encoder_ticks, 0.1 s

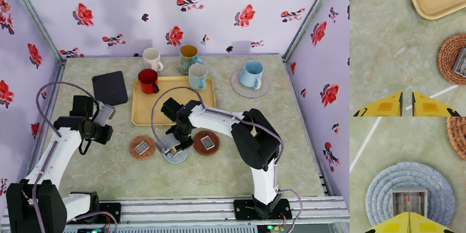R joints 46 114 80 -51 -15 -79, 235 1 41, -13 23 -96, 82 58 3, 0. L joints -3 69 49 -46 10 18, 267 261 117, 37 -19 -91, -40 -92 3, 9. Camera -158 16 955, 51 -1 -86, -2 -100 0
2575,3346,2954,1470,1880,1152,0,2016,2834,2600,1521,2163,2254,9

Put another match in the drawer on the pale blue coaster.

2562,3371,2957,1468,1879,1152,0,1946,2895,2630,1540,2147,2301,8
